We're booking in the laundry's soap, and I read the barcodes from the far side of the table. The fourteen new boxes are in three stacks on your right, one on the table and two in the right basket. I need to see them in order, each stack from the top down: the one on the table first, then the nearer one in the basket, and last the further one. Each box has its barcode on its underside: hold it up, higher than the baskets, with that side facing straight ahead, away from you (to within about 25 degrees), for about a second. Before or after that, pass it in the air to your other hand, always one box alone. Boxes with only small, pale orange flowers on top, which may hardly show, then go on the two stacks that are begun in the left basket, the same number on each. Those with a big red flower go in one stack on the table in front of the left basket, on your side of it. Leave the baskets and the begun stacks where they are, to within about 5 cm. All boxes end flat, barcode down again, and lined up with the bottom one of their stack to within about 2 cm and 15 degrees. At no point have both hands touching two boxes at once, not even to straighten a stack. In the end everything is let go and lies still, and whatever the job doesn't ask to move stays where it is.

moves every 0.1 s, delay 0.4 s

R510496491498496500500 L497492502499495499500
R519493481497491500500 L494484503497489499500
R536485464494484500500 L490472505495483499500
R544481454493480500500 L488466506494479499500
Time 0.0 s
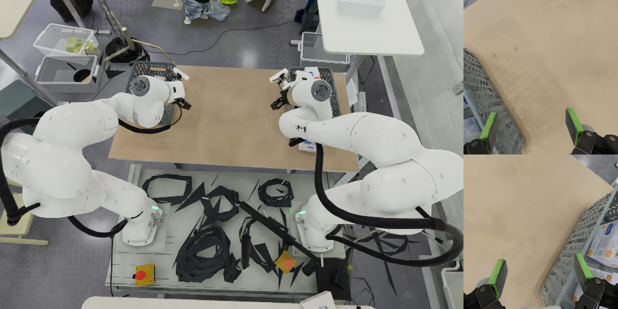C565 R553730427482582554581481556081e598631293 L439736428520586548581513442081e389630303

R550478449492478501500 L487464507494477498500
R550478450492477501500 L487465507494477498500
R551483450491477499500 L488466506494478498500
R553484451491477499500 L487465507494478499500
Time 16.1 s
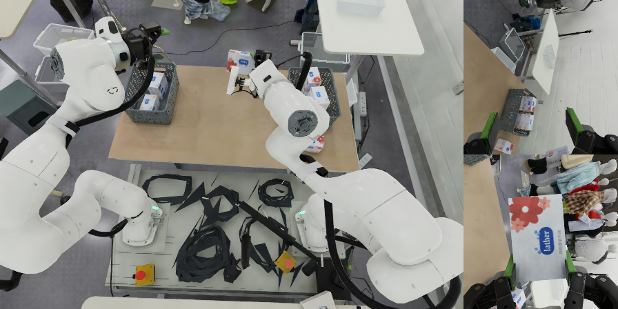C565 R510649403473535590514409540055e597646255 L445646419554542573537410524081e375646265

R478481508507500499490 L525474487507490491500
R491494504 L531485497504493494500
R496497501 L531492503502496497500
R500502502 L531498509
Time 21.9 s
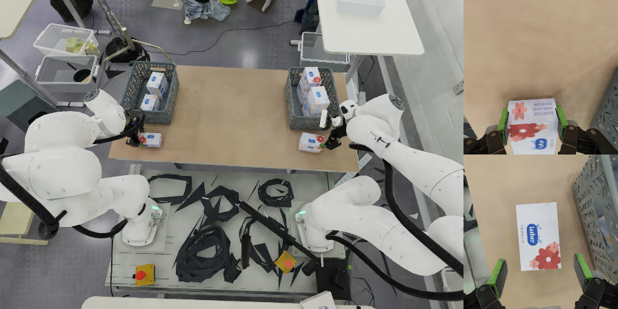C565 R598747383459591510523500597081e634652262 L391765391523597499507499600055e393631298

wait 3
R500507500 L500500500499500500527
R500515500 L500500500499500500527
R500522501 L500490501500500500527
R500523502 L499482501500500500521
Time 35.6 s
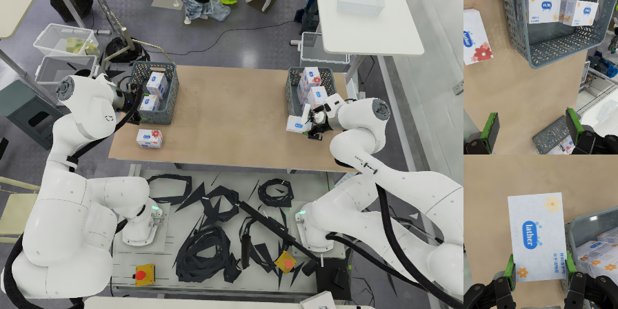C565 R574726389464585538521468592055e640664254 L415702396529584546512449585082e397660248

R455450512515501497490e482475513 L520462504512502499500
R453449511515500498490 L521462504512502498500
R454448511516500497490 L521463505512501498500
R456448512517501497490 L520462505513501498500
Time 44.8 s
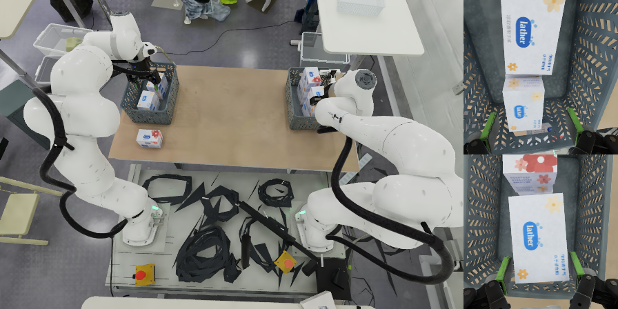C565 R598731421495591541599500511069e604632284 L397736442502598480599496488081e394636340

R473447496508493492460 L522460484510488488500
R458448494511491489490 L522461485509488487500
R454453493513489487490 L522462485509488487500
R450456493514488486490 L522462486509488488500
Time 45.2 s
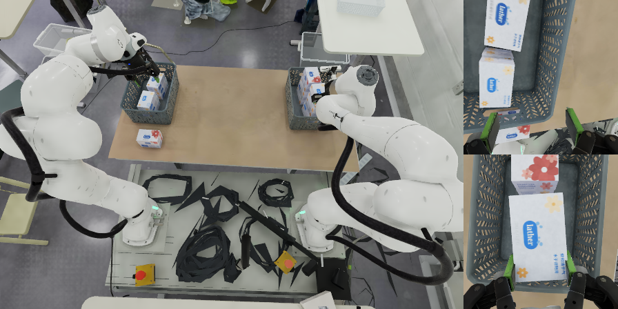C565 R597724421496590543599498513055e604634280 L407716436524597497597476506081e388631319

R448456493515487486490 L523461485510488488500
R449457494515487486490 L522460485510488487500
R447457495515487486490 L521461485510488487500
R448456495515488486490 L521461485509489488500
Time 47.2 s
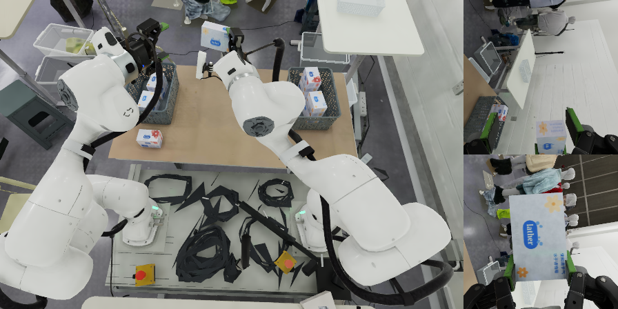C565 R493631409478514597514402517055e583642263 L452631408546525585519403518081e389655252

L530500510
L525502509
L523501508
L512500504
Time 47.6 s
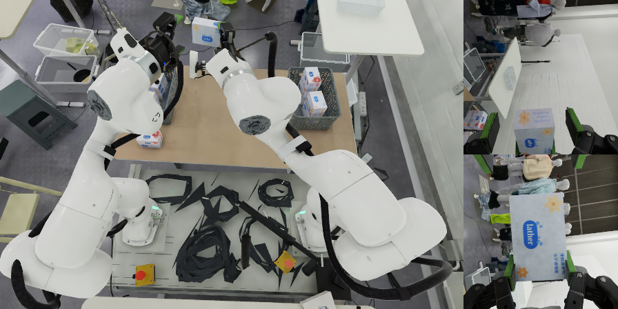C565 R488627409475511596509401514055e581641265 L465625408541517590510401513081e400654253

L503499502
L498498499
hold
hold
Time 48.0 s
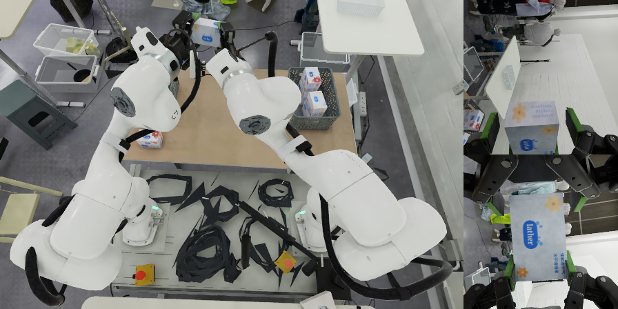C565 R488627409475511596509401513055e581641265 L475627412541516590510401513081e405652257

hold
hold
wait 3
L500500500500500500460
L500500499500500500460
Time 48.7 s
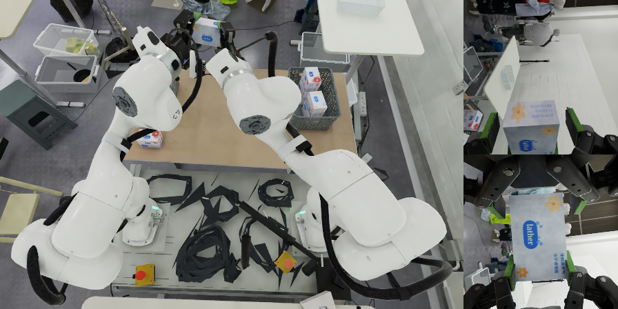C565 R488627409474511596510401513055e581641265 L475626412541516590510401513081e406652257

L500500499500500500460
L500500499500500500460
L500500500500500499460
L500500500500500500460
L500500500500500500460
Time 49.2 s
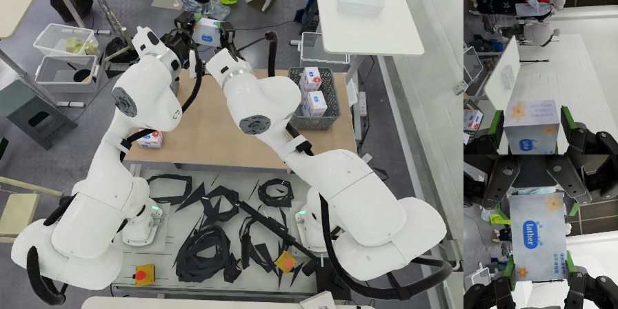C565 R488627409474511596510401513055e581641265 L475626412541516590510401513070e406652257

R500500499500500500526 L500499500500500500460
R500500498500500500526
R511500491500500500526 L487499502
R523501485500501500520 L475498505
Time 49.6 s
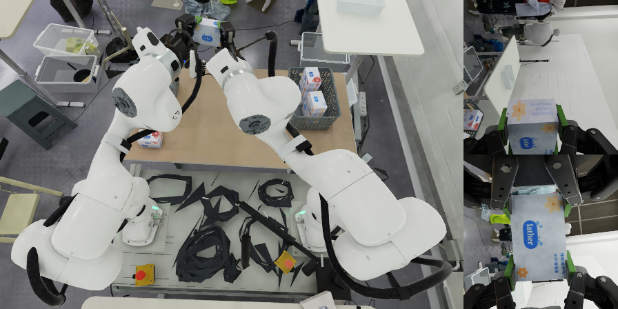C565 R488627409475511596509401513055e581641265 L475626411541516590510401513055e406652257

R545510480497503503511 L457509513497505504490
R556519478494505505500 L452520518494509508490
R560535491489509509500 L455537527490515513490
R556545502485513513500 L466545530488519517490
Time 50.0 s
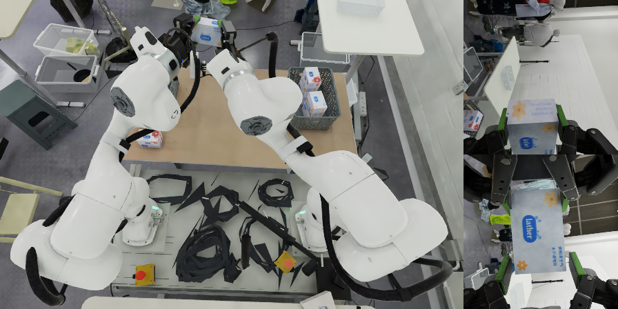C565 R488627408474510596510401513070e581641265 L474626412540516590509401513055e406652257

R552552513484515514500 L472551531486520519490
R551549512484514514500 L469549533486520519490
R552550510484514515500 L470548532486519519490
R551550509484514515500 L471548532486520518490
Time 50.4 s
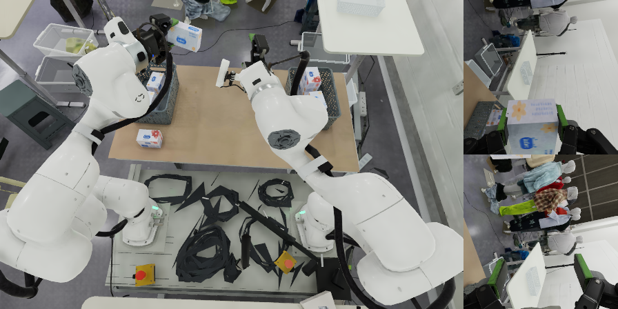C565 R512636402483518597523405522081e595647253 L453638421549532581527406521055e388645264

R551550511484514515500 L471549534486519519490
R551550511484514515500 L471549534486520519490
R550549511484514515500 L470548534486519519490
R548550511484513515500 L470548533486519519490
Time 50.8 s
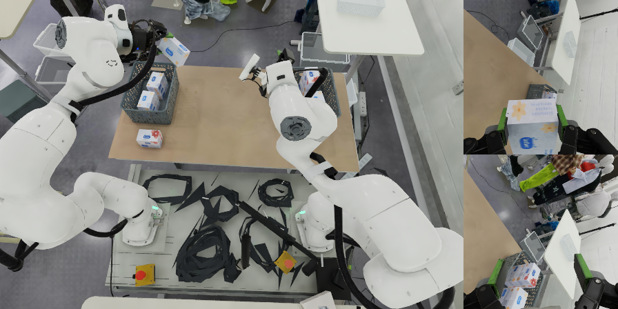C565 R531654406496536593546418534081e599649251 L442658432556558559555421527055e382637280

R549550511484513515500 L469548534486519519490
R550550512483514515500 L469548534486519519490
R549549512483514515500 L467549534486519519490
R548548513484514515500 L468549534486519519490
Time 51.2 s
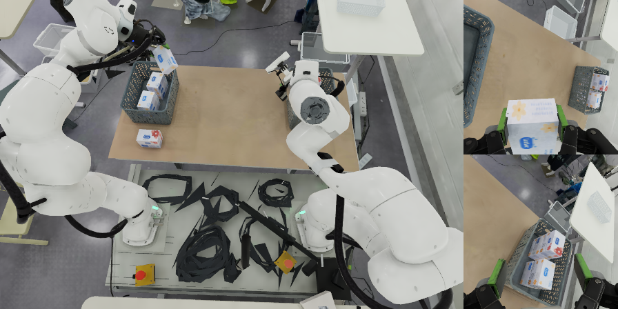C565 R552675411505556583571440537081e601648252 L429681445548583529581445521055e386630307

R549549512485513515500 L470549532487518518490
R548551511485513515500 L471551531487517517490
R541551510486511513500 L478549524490513513490
R535549511488509511500 L484545518493509509490
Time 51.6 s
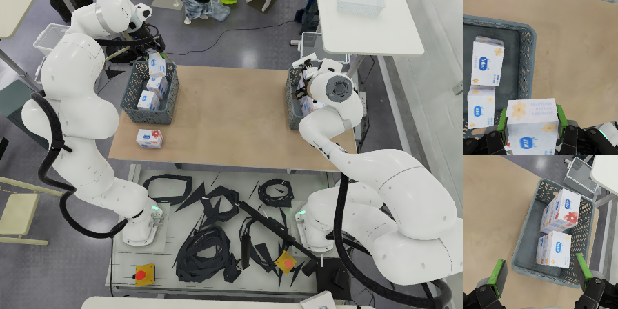C565 R576698416505577563591470529081e603642261 L415707460523597497597477501055e395638342

R520538507493506507500 L492531509498505504490
R509527504497502504500 L496520503
R499512499 L499513500
R500505498 L499513499
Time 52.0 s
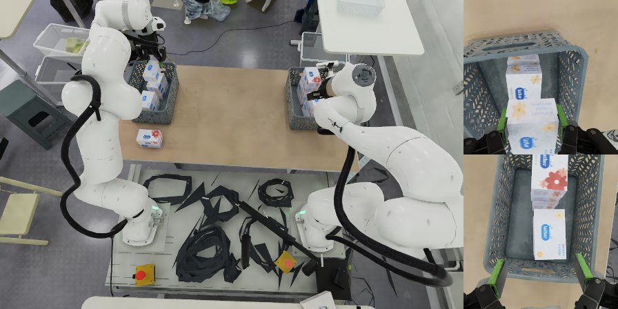C565 R595719420499589545599494515081e604636275 L404729471499597478598497481055e400653366

L500507500
hold
L500498501
hold
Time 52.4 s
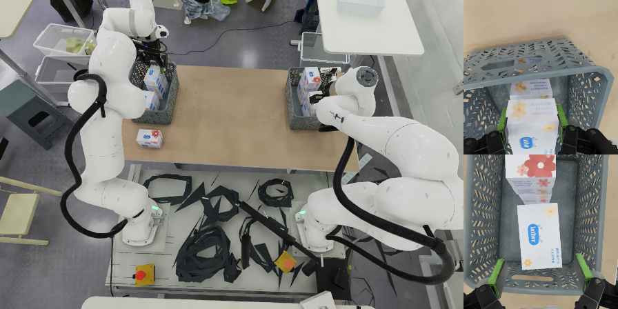C565 R599729421496591541599500511081e605633283 L403738472496597477598499479055e401657370

hold
hold
hold
hold
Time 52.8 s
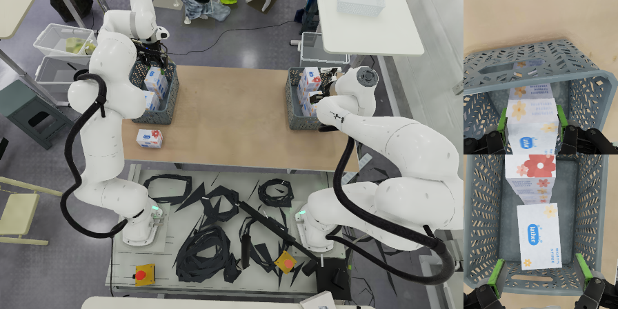C565 R599729421496591541599500511081e605633283 L403740472496597477598499478055e401657370

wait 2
R500508500 L500499500499500500526
R500515500 L500499500499500500526
R500521502 L500491501500500501526
R500522503 L500483501500500500521
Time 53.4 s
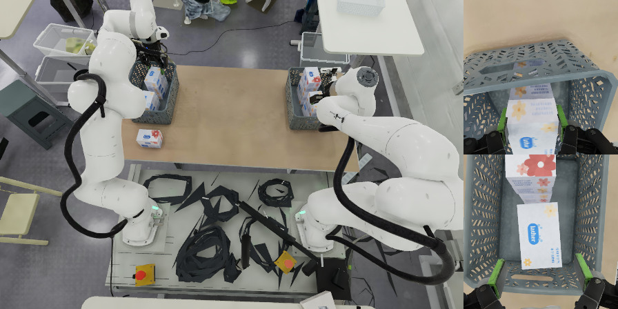C565 R599729421495591541599500511081e605633283 L403740472496597477598499478055e401657370

R500519502 L501478499500500500513
R501516502 L500480498500500500505
R501508502 L500492499
R500503502
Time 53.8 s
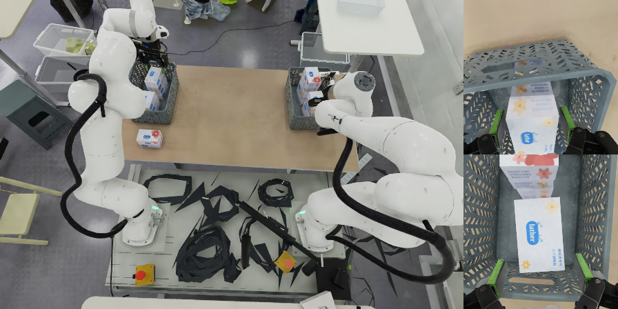C565 R598734420495591541599500511081e605632285 L403739473495597477598499478068e401657370

hold
hold
hold
hold
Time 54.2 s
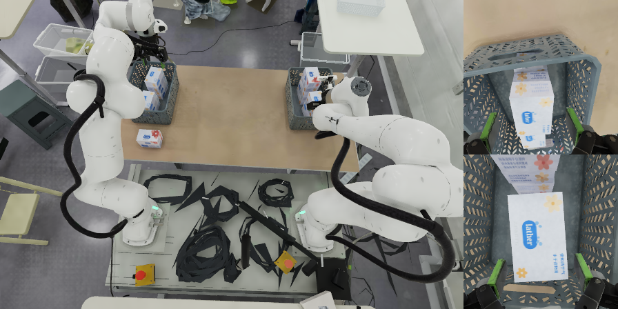C565 R599740421495591541599500511081e604631290 L403731472495597477598500478081e400656369

R500500501500500500460 L506490493502496496500
R500500501500500500460 L511480487505493493500
R500500501500500500460 L515467478508490489500
R500499500500500500460 L517464473509488488500
R498486500500500499460 L520465473509488487500
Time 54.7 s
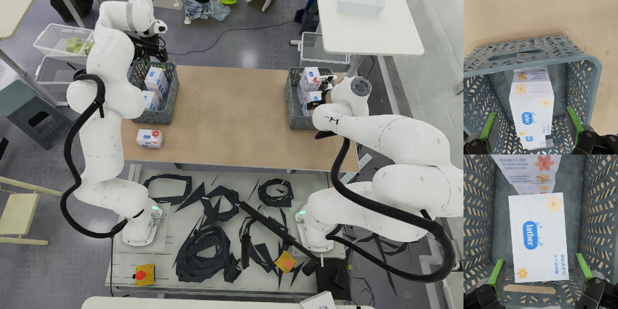C565 R599740421495591541599500511080e604631290 L403731472496597477598499479081e400655368

R496474499501499499460 L520466474509488487500
R484453497505496495460 L519466475509488487500
R474444493508493492460 L518466475509487487500
R459444491511491488490 L519466475509487488500
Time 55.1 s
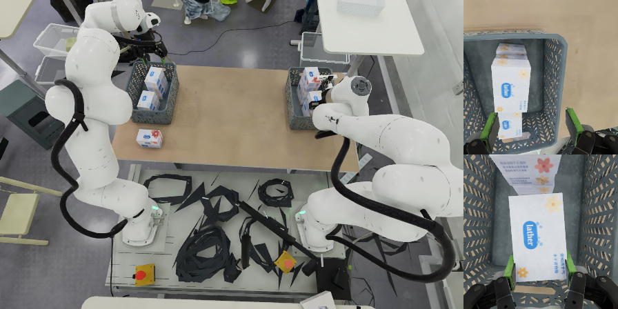C565 R598739421495591541599500511055e604632288 L409717464513598488599486493081e397643353

R455449491512489487490 L520465475510488488500
R452453493514488486490 L520465475510488488500
R451453493515488486490 L518465474509487487500
R450451493515488485490 L518466474509488487500
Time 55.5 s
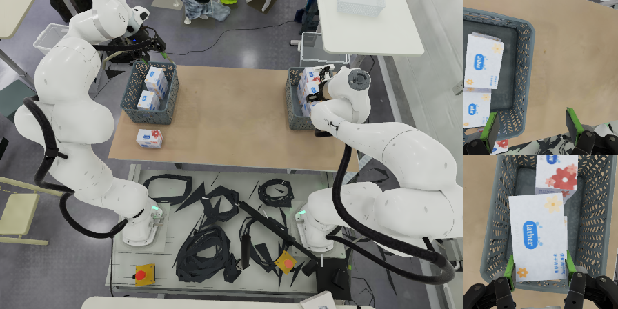C565 R589720421499587549598490520055e603635277 L417702455532595505594468508081e392633332

R449452493515488485490 L519465475510488487500
R450452493515488486490 L519466475509487487500
R451452493515488486490 L519465475509487487500
R451451494515488486490 L518465476509488488500
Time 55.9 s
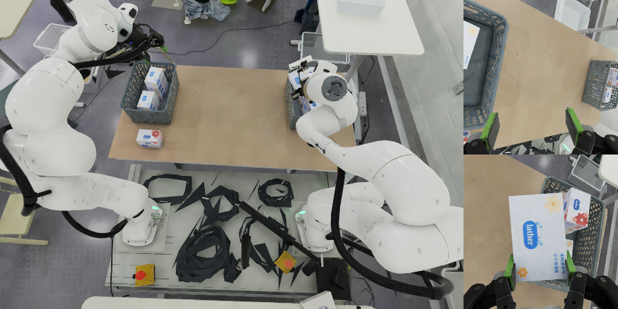C565 R568700418504575566588466533055e600640264 L425686445546586524584450519081e387631309

R451450495515488486490 L518465476510488488500
R451451495515487486490 L518465475509487488500
R450451495515487485490 L517465475509487487500
R449451496515488486490 L517465476509487487500e498520463
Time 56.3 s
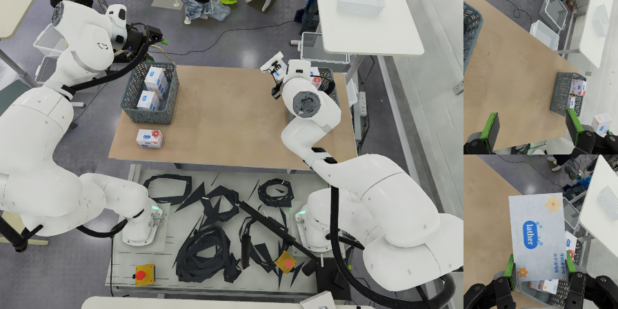C565 R545680415503558581571441539055e597643259 L433670435554572544569432525081e384634288

R448451497515488486490 L516465477509487487500
R448451496516487486490 L518466476509488488500
R449451495516487486490 L518465475509488488500
R452453496515488487490 L515465477509487488500
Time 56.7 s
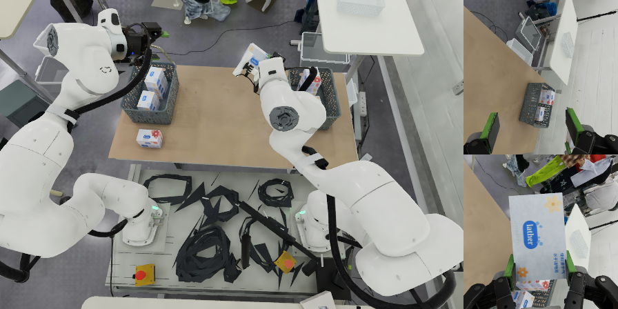C565 R524659412496539592548420536055e592644258 L441654425556554563550418526081e383641271

R453456497513489487490 L515465477509487488500
R466467499509492491490 L521470481508488489500
R478477499507495494490 L525475486507489490500
R492490500504498497490 L529485496504493493500
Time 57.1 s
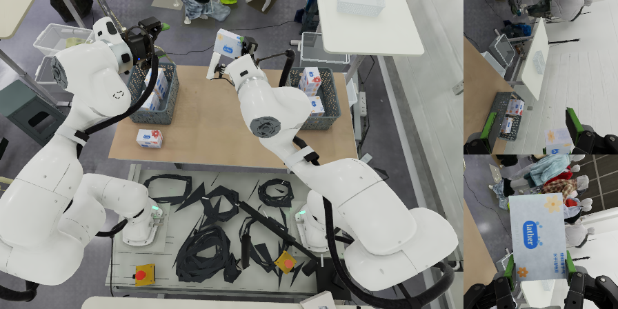C565 R501639409483520597524406524055e586642261 L448638415552535578530407522081e385649259

R497497500 L530491502503495496500
R502499501 L530498508501498498500
L530501510
L525502511
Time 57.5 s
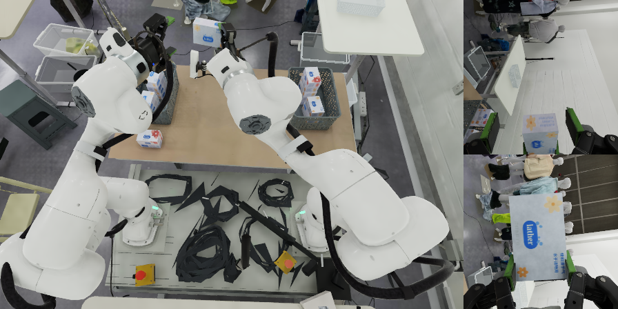C565 R488628409475511596510402514055e582640266 L458626408543519588513402515081e395655252

L521500509
L510500505
L502499502
L497499499
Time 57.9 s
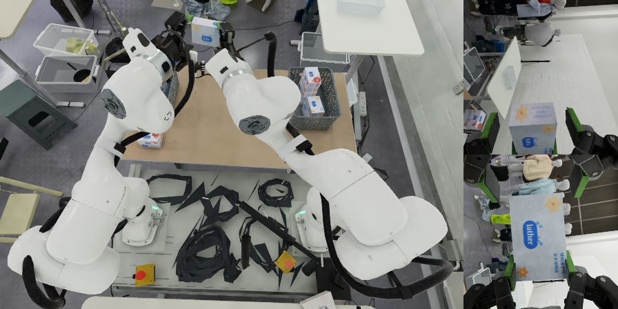C565 R488627409474511596510401514055e581640266 L470626410541517590510402514081e404654254

L499499499
L499500499
hold
hold
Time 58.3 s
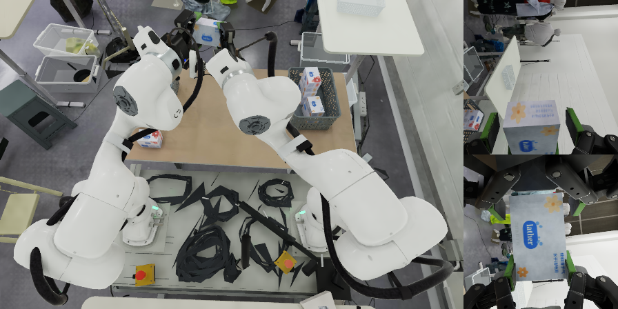C565 R488627409475510596510401513055e581640266 L475626412541517590510401514081e407652257

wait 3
L499500499500500499460
L499500499500500499460
L500500499500500500460
L500500500500500500460
L500500500500500500460
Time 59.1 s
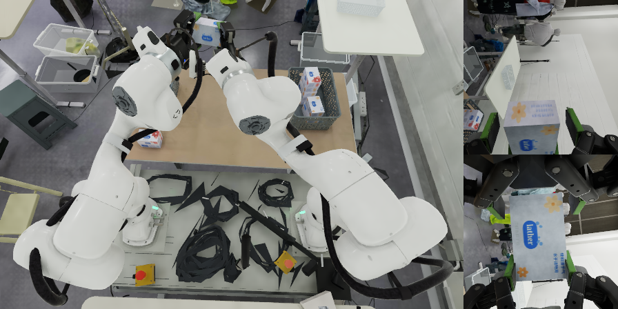C565 R488627409475510596510401513055e581640266 L475626412541516590510401514081e407652257

L500500500500500500460
L500500500500500500460
L500500500500500500460
R499500499500500500527
